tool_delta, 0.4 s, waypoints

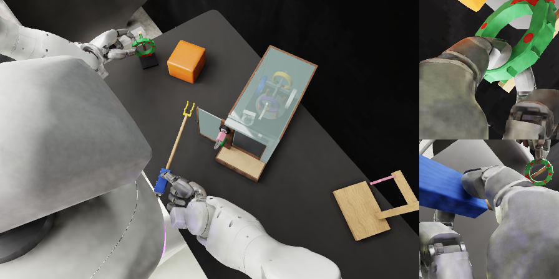R -131 840 227, -87 3 49, -5 -100 -3, 13, tips -45 -82 191, -43 -102 191, -23 -75 100, -5 -78 94, 15 -85 83. L -255 835 685, 71 65 27, -34 -1 94, 11, tips -38 87 191, -38 106 191, -17 76 102, 2 79 96, 21 80 84. Camera 948, 0 93 37, 100 0 0

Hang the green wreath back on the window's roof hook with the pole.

R500500500500500500487t500500500i500501500r500500500 L496500497500500500489m500500500
